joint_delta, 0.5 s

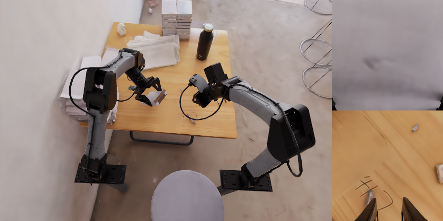R joints 28 94 67 -35 -13 -18, 333 -96 122, 30 40 -86, 76 -65 -4, 26. L joints -15 133 109 -82 44 -68, 351 98 89, -37 -62 -69, 87 -50 -2, 86. Camera -143 26 867, 48 2 -88, 4 -100 0

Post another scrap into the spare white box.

R409379304665530546501 L500500500500500500497
